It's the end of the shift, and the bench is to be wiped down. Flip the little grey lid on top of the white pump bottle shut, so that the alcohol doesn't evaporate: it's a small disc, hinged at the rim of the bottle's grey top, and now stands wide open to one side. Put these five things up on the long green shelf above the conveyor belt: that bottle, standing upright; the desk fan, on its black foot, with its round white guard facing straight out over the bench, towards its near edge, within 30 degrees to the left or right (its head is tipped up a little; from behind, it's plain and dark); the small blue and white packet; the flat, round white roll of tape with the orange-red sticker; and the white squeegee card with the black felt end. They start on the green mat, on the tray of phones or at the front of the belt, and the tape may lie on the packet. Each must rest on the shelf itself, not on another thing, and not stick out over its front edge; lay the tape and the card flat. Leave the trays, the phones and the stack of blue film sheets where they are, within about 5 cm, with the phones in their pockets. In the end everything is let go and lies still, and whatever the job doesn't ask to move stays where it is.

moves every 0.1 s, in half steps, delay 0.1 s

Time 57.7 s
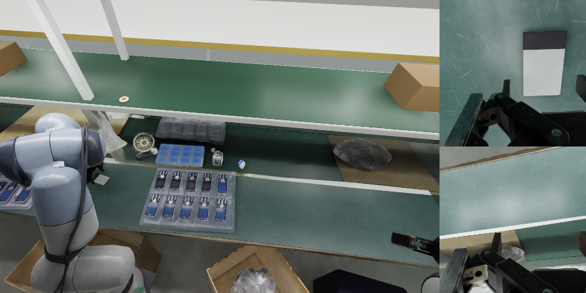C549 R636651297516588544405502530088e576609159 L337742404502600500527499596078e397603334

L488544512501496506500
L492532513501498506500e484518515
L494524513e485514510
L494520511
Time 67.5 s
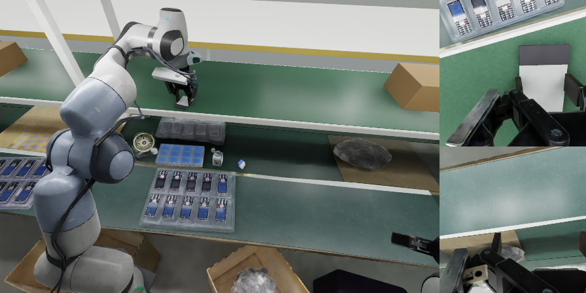C549 R636651297516588544405502530088e576609159 L462637437500600499405500531053e422599330

L501500508
hold
L500500500
hold
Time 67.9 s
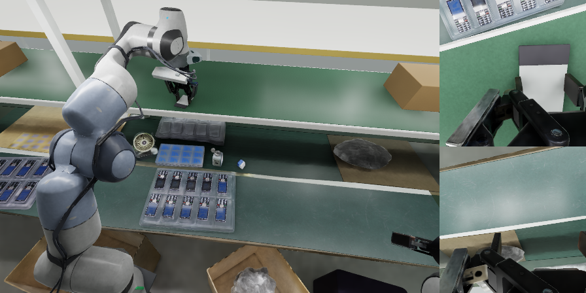C549 R636651297516588544405502530088e576609159 L461637438500600499405500530053e423600331

hold
hold
L500500500500500500520
L500500500500500500520
L500500500500500500520
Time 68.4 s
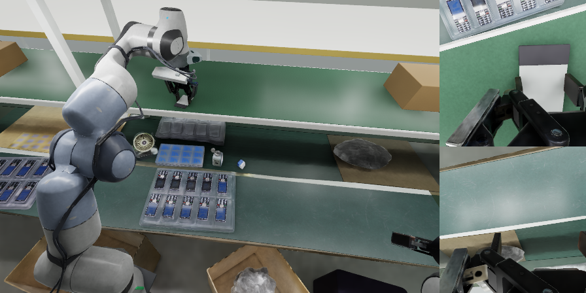C549 R636651297516588544405502530088e576609159 L461637438500600499405500530059e423600332

L500498500500500500514
L502492498
L501490496
L501490496
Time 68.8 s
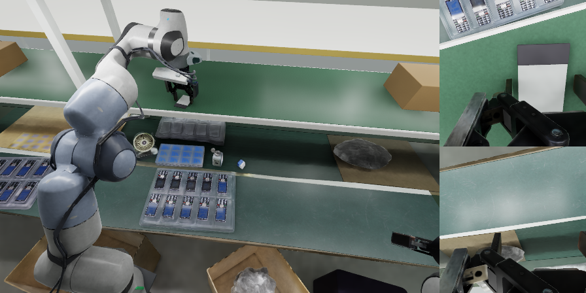C549 R636651297516588544405502530088e576609159 L461638439499600499405500530073e423601332

L501490496
L501492496
L501492496
L499492496
L499492496
L499494496
